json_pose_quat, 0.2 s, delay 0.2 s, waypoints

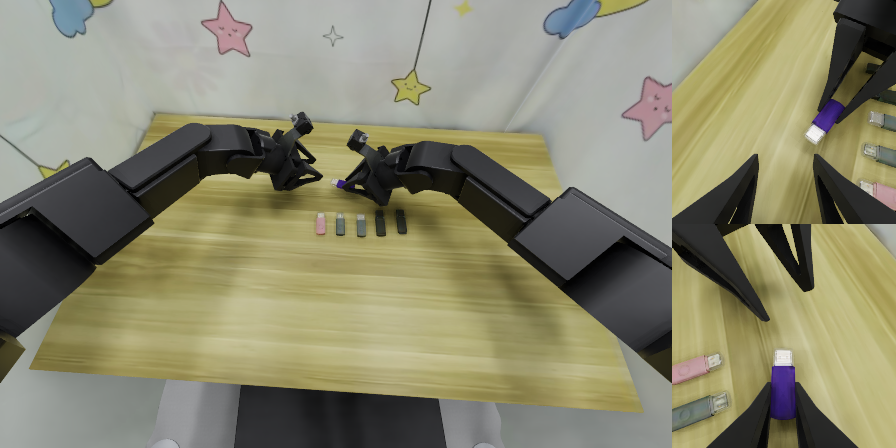R 590 -23 43, 28 70 -66, 93 -37 0, 17. L 618 51 61, 26 -74 -62, -95 -31 -2, 43. Base. Camera 217 23 547, 48 -3 -88, -3 -100 1
{"right": {"position": [0.590, -0.023, 0.043], "rotation": [0.232, -0.754, -0.511, -0.340], "gripper": 0.017}, "left": {"position": [0.618, 0.051, 0.061], "rotation": [0.246, 0.727, -0.531, 0.359], "gripper": 0.043}, "base": [0.000, 0.000, 0.000]}

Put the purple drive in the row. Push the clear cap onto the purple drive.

{"right": {"position": [0.564, 0.007, 0.044], "rotation": [0.161, -0.835, -0.362, -0.382], "gripper": 0.000}, "left": {"position": [0.621, 0.087, 0.063], "rotation": [0.191, 0.802, -0.404, 0.396]}, "base": [0.000, 0.000, -0.001]}
